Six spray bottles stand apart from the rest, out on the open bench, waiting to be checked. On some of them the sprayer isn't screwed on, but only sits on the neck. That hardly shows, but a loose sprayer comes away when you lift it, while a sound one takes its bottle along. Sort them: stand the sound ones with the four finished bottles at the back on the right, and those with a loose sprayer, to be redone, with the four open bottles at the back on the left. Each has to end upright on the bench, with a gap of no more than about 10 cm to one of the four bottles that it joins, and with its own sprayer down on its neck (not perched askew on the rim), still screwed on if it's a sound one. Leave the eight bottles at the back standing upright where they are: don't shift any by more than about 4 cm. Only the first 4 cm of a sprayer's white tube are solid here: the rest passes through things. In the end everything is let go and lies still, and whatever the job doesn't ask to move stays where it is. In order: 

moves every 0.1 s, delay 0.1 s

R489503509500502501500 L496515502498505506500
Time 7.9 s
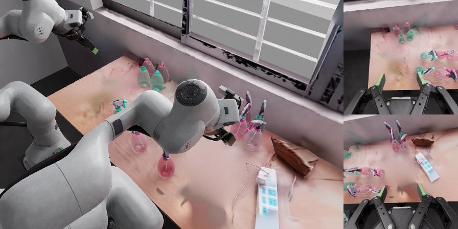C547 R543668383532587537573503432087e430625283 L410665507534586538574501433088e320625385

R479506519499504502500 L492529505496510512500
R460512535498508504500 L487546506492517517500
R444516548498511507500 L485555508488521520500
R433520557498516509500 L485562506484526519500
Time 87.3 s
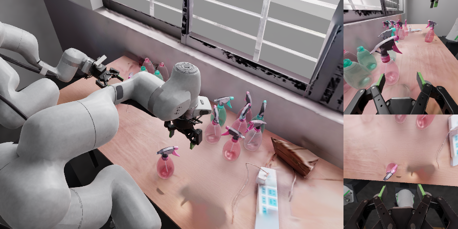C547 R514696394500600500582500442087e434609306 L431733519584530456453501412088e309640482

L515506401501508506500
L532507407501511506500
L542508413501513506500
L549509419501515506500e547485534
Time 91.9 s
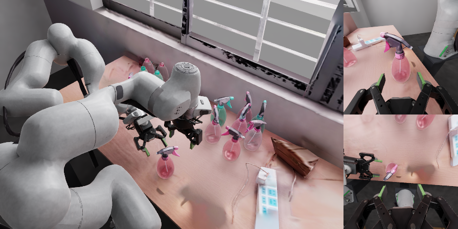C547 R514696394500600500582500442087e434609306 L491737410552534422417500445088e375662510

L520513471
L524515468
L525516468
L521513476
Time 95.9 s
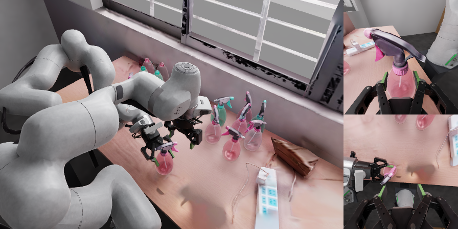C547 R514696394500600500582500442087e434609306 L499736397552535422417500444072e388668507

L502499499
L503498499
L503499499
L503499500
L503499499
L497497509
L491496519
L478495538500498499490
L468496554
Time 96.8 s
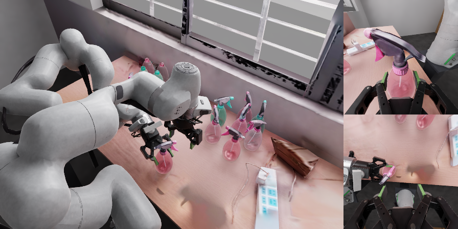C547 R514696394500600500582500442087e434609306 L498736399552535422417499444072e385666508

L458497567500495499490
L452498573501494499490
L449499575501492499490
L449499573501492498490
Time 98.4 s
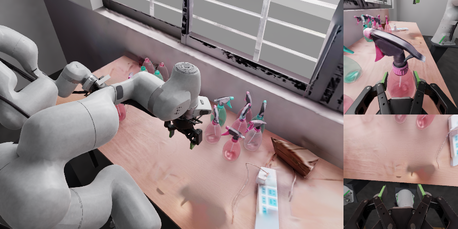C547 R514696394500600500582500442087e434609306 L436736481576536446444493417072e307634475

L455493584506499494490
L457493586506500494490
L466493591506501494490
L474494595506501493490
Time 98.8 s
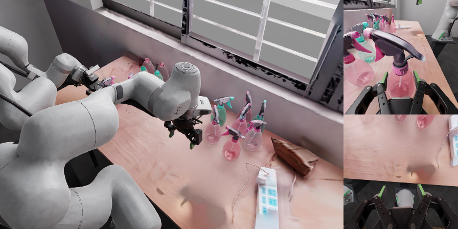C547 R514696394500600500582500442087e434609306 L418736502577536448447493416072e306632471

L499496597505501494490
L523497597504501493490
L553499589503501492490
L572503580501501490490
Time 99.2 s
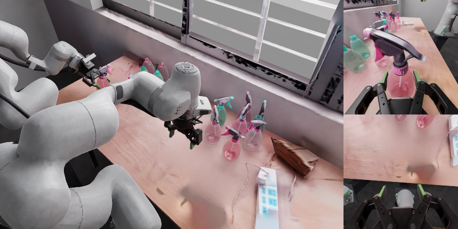C547 R514696394500600500582500442087e434609306 L412734526576541449446495416072e310635479

L575513566500500489490
L569522557499499489490
L549530542499498489490
L533536531499497490490
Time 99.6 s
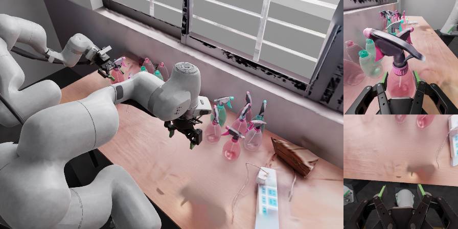C547 R514696394500600500582500442087e434609306 L430735542574541447444496417072e320643493

L520531522499497490490
L514525518500496490490
L512518515501497491517
L513514514501497492517e501525510
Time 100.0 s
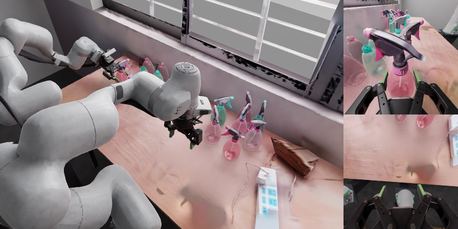C547 R514696394500600500582500442087e434609306 L433741545575539447444495417072e323650498

L514512512502498492517
L514511511502498492515
L505507517501498492500
L496503523501498492500
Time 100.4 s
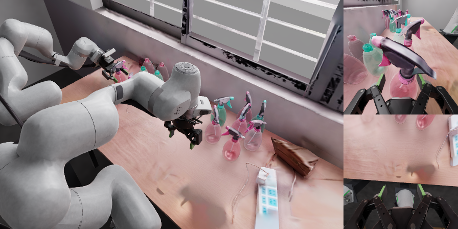C547 R514696394500600500582500442087e434609306 L433741546575539447444495417088e322651499

L483496530501498492500
L472492535501498492500
L472492532501498492500
L476495528501498493500
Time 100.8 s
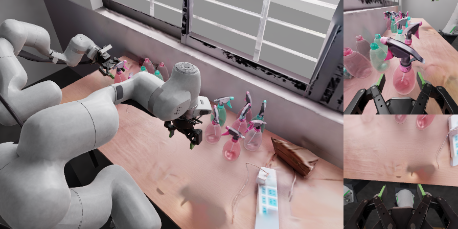C547 R514696394500600500582500442087e434609306 L426737552576538448445496417088e322651498

L488502519502499494500
L499507512502500494500
L506510508501500494500
L508511506501500494500
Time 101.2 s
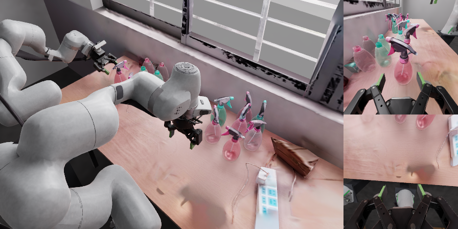C547 R514696394500600500582500442087e434609306 L419734556577538448446496416088e320651497

L509511507501500494500
L509511507502499494500
L509511508502499494500
L509511508502499494500
L509511508502499494500
L509511508502499494500
L509511508502499494500
L509511508502499494500
L508510508501499494500
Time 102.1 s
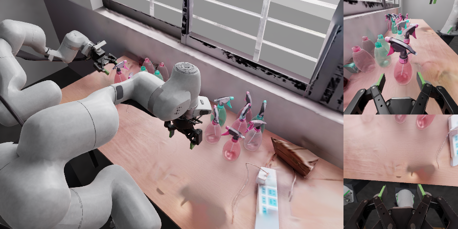C547 R514696394500600500582500442087e434609306 L419735556577538448445497417088e320651497

L508507507500499495500
L505503505500499496500
L503500504
L501499503
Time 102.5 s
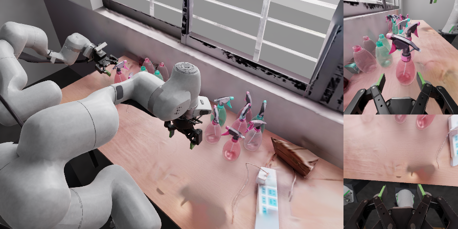C547 R514696394500600500582500442087e434609306 L421737558578535448445499417088e320655499

L501498502
L501498501
L501498501
L501498501
L501498501
L501498500
L501498500
L501498500
L501498500
L501498500
L501498500
L501498500
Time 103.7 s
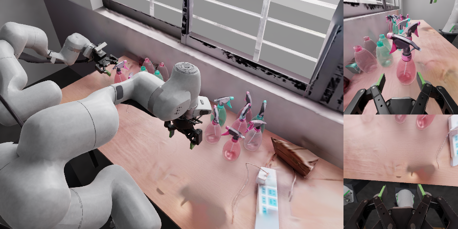C547 R514696394500600500582500442087e434609306 L421737558578535449445500416088e320655499

L501498500
L501498500
L501498500
L501498500
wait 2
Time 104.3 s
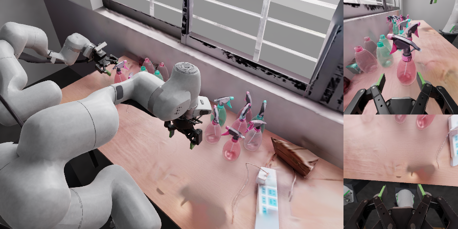C547 R514696394500600500582500442087e434609306 L421737558578535449445500416088e320655499

done
